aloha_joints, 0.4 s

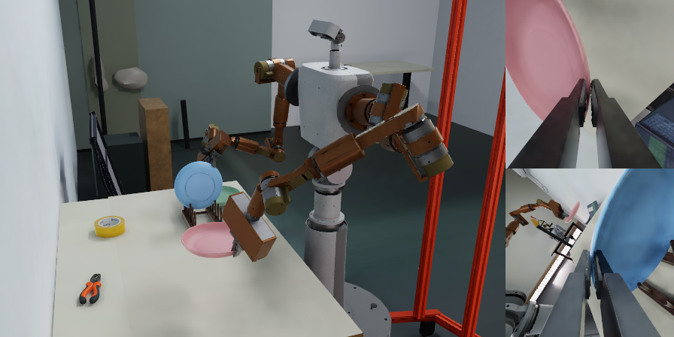R joints 92 -91 -66 -108 84 87 -17, 347 -223 226, 29 92 -26, 55 -39 -74, 3. L joints -22 8 48 -106 50 -38 -26, 479 461 231, 15 -47 -87, -26 83 -49, 3. Camera 854 1612 906, -32 -88 -34, -94 35 0
[-0.382, 0.144, 0.840, -1.850, 0.881, -0.667, -0.455, 0.04, 1.597, -1.591, -1.148, -1.891, 1.461, 1.514, -0.294, 0.03]

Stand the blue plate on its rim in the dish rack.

[-0.386, 0.153, 0.839, -1.845, 0.877, -0.674, -0.460, 0.00, 1.569, -1.606, -1.156, -1.825, 1.467, 1.497, -0.389, 0.00]
